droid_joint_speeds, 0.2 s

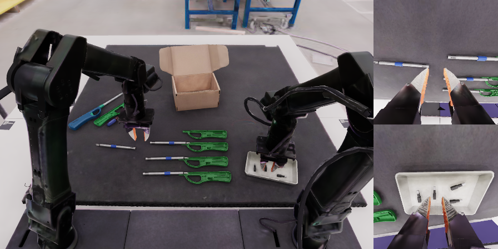R joints 12 90 40 -42 0 22, 221 -254 31, -1 0 -100, -25 -97 1, 24. L joints -22 114 78 -55 0 -21, 329 147 55, -4 1 -100, -4 -100 -1, 30. Camera -220 -7 623, 73 0 -69, 0 -100 -1

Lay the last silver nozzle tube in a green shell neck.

[0.00, 0.00, 0.00, 0.00, 0.00, 0.00, 0.74, 0.13, -0.05, -0.08, 0.02, 0.00, -0.59, 0.67]
